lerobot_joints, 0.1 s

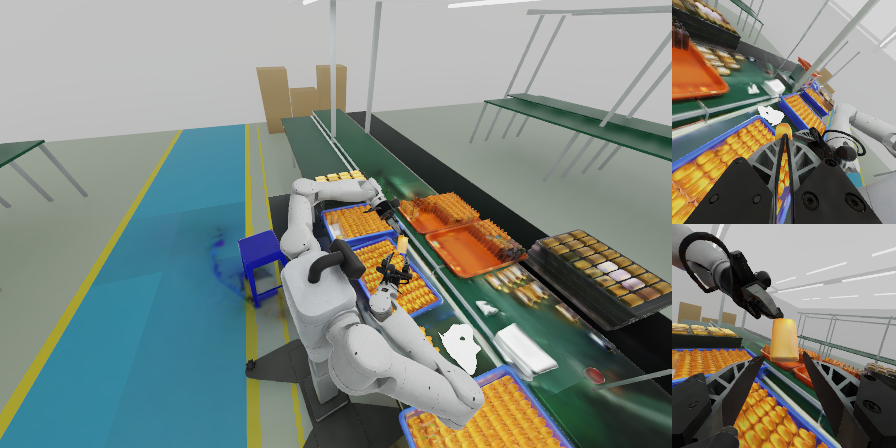R joints -30 -53 -13 -124 39 -3 -57, 406 106 275, 78 61 13, 58 -79 21, 56. L joints 159 21 -154 -86 -95 40 -59, 452 168 332, 13 -90 -41, -72 -37 59, 5. Camera -131 -337 1024, 34 67 -67, 89 -45 0
{"right_j1.pos": -29.6, "right_j2.pos": -52.9, "right_j3.pos": -12.6, "right_j4.pos": -123.8, "right_j5.pos": 39.0, "right_j6.pos": -3.1, "right_j7.pos": -57.1, "right_grip.pos": 68, "left_j1.pos": 159.0, "left_j2.pos": 20.6, "left_j3.pos": -153.5, "left_j4.pos": -86.0, "left_j5.pos": -95.5, "left_j6.pos": 39.7, "left_j7.pos": -59.1, "left_grip.pos": 6}

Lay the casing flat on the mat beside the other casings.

{"right_j1.pos": -29.5, "right_j2.pos": -53.4, "right_j3.pos": -12.3, "right_j4.pos": -123.1, "right_j5.pos": 39.3, "right_j6.pos": -3.2, "right_j7.pos": -57.1, "right_grip.pos": 68, "left_j1.pos": 159.0, "left_j2.pos": 20.2, "left_j3.pos": -153.6, "left_j4.pos": -86.9, "left_j5.pos": -95.8, "left_j6.pos": 39.6, "left_j7.pos": -58.5, "left_grip.pos": 0}
